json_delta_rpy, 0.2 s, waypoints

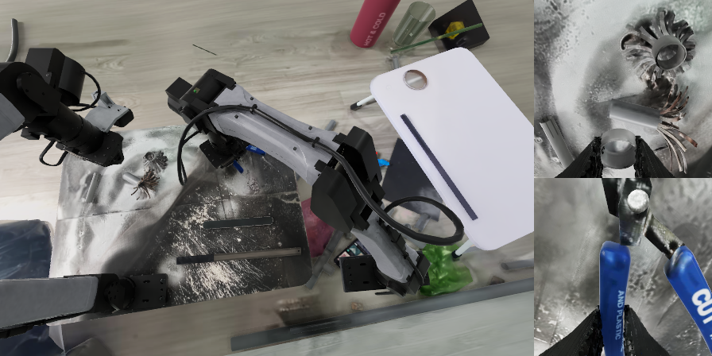R 298 48 43, -4 -4 -100, 56 -83 1, 14. L 295 306 98, -1 1 -100, -39 -92 0, 21. Camera 85 -6 609, 27 -5 -96, -7 -100 4

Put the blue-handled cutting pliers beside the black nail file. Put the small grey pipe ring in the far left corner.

{"right": {"position": {"x": -56.3, "y": 45.2, "z": 10.9}, "rotation": {"roll": 2.2, "pitch": -1.9, "yaw": -2.7}, "grip": 0.00}, "left": {"position": {"x": 31.6, "y": 62.5, "z": -14.7}, "rotation": {"roll": -0.4, "pitch": 0.2, "yaw": 7.0}, "grip": 0.00}}
